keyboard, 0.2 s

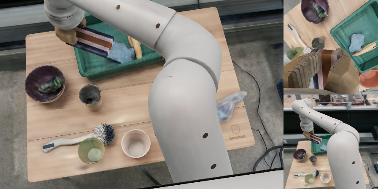R -188 768 482, -5 100 -9, 36 10 93, 53. Camera 1082, 0 93 36, 100 0 0

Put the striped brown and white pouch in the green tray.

> a3 f44 w24 i1 q3 x7
